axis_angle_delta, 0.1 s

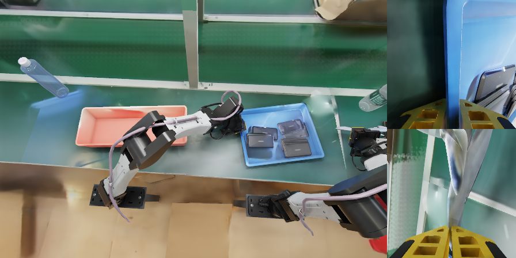R 284 -586 100, 76 -23 -61, -65 -18 -74, 0. L 305 -179 17, 11 -66 -74, 12 -73 67, 7. Camera 5 -7 800, 34 4 -94, 6 -100 -2

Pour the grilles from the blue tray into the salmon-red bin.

right position: -0.1 0.3 -2.2; rotation: 0.94 -0.30 0.13 3.2
left position: 0.2 -0.5 3.3; rotation: -0.94 -0.26 -0.20 3.6; gripper: 0.0
